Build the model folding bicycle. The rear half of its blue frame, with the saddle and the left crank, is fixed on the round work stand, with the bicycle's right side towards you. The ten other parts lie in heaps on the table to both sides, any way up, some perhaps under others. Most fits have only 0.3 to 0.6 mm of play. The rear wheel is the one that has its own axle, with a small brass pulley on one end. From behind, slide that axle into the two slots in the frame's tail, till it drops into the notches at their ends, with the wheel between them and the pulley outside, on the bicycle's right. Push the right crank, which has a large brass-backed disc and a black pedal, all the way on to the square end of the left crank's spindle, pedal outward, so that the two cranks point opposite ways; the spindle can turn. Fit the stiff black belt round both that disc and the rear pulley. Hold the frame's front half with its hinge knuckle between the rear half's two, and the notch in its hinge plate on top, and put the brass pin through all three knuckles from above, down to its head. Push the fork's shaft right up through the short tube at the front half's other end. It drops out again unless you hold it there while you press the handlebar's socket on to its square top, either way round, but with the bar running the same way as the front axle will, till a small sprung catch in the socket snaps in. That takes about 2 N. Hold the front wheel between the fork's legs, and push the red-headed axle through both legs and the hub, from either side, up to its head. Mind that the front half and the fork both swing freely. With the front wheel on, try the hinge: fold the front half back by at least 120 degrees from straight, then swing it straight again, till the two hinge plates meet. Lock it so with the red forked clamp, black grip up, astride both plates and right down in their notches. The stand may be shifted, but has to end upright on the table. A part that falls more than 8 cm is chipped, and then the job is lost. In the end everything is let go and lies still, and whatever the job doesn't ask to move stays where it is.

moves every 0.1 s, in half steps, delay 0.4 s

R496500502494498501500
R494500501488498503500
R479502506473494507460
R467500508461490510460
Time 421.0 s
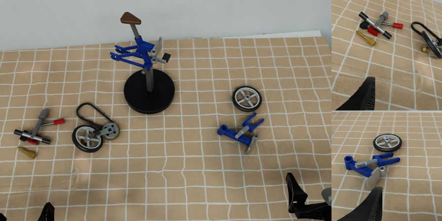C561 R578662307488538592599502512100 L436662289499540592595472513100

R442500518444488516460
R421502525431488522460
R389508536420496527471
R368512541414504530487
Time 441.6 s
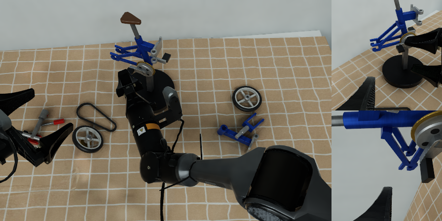C561 R481661360465520591526596489089 L451632328561528574576506435100

R471536471497418435500
R467532470502412444500
R467526470509408455500
R467526470514404461500
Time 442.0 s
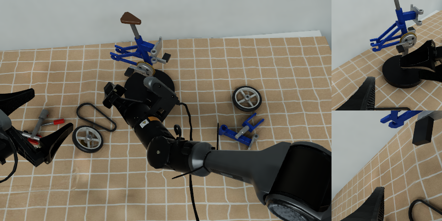C561 R478667356452545575567575497097 L451632328561528574576506435100

R467528470519400472500
R467534470520398482500
R469534470523402495500
R471530471524406503500
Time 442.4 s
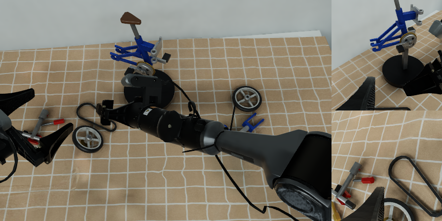C561 R473672351438562548579550535097 L451632328561528574576506435100

R473524471525414513500
R473520473524420521500
R476516477523430527500
R478512481523436529500
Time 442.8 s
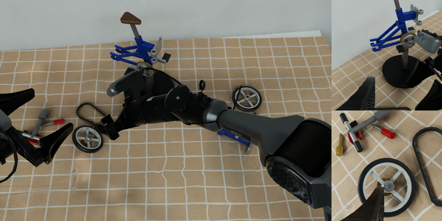C561 R469676347427566518551535579097 L451632328561528574576506435100

R482510484519448528500
R483506486517456528500
R487502490511470523500
R491500495506478519500
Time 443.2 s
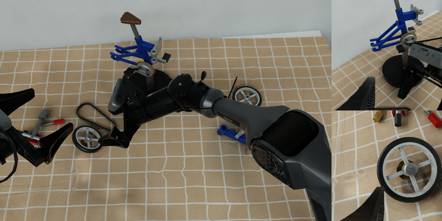C561 R466680343419558492507524597097 L451632328561528574576506435100

R494498499501490512500
R496496502497496508500
R496498502495500506500
R496498502493502505500
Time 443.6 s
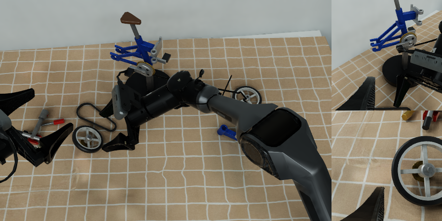C561 R464682341416550477481513597097 L451632328561528574576506435100

R496498504493502505500
R496498504493502505500
R496498502496502504500
hold
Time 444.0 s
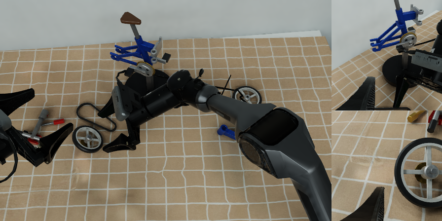C561 R464682340416548475477510597097 L451632328561528574576506435100

hold
hold
hold
hold
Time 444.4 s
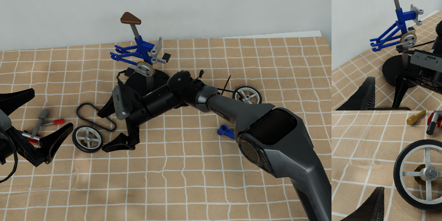C561 R464682340415546475478512597097 L451632328561528574576506435100

R485508494
R469516490
R471514491
R467516488
R467516488498500500500
